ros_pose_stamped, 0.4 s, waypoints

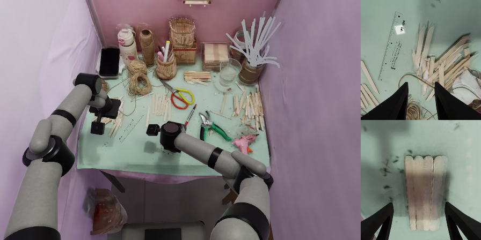R 442 -79 23, -2 0 -100, 96 -27 -2, 61. L 539 170 104, 8 -3 -100, 21 98 -1, 31. Camera 68 -62 994, 45 -4 -89, -4 -100 2
right_pose: {position: {x: 0.4421, y: -0.0790, z: 0.0232}, orientation: {x: -0.795, y: -0.606, z: 0.010, w: 0.005}}
right_gripper: {position: 0.0614}
left_pose: {position: {x: 0.5392, y: 0.1699, z: 0.1039}, orientation: {x: 0.105, y: 0.994, z: -0.011, w: 0.040}}
left_gripper: {position: 0.0309}

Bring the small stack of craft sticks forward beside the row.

right_pose: {position: {x: 0.4469, y: -0.0779, z: 0.0143}, orientation: {x: -0.792, y: -0.610, z: 0.003, w: -0.003}}
right_gripper: {position: 0.0623}
left_pose: {position: {x: 0.5392, y: 0.1699, z: 0.1038}, orientation: {x: 0.104, y: 0.994, z: -0.011, w: 0.040}}
left_gripper: {position: 0.0305}
